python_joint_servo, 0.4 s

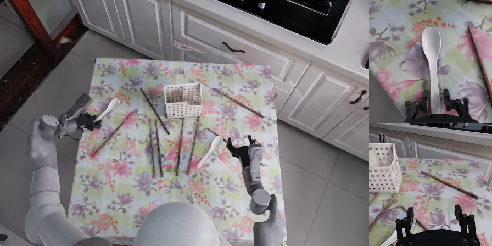R joints -24 11 2 -122 10 23 5, 456 -209 119, 95 16 -27, 17 -99 0, 70. L joints -42 43 29 -47 -10 20 -60, 570 389 19, 49 -43 -76, -66 -75 0, 27. Camera 39 1 1243, 40 0 -92, 2 -100 1
right.servo_j([-0.417, 0.184, 0.027, -2.131, 0.170, 0.406, 0.093])
right.gripper.move(0.070)
left.servo_j([-0.729, 0.745, 0.511, -0.816, -0.169, 0.357, -1.044])
left.gripper.move(0.027)

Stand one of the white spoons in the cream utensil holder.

left.servo_j([-0.736, 0.744, 0.535, -0.796, -0.180, 0.340, -1.034])
left.gripper.move(0.026)
